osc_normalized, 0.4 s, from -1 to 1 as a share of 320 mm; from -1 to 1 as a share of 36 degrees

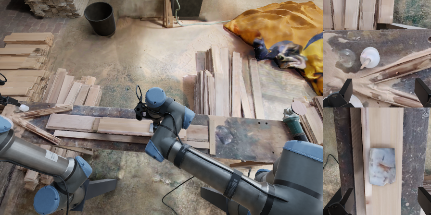R 405 15 202, 0 0 -100, 100 1 0, 87. L 476 936 115, 1 -5 -100, -2 -100 5, 87. Camera 154 -26 1013, 38 3 -92, 7 -100 0

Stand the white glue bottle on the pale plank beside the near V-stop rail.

[0.000, 0.000, 0.000, 0.000, 0.000, 0.000, -1.00, 0.013, 0.018, -0.002, 0.020, 0.012, -0.007, -1.00]
